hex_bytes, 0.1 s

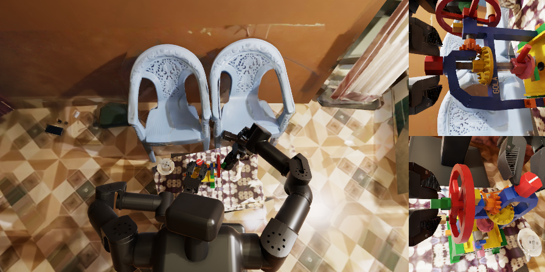R 108 1181 368, -49 74 -45, -2 51 86, 14. L -39 1115 360, 25 34 91, -96 -1 27, 32. Camera 1405, -1 90 43, 100 1 0

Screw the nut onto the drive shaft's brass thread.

800800800800800800AA1800800800800800800FE5
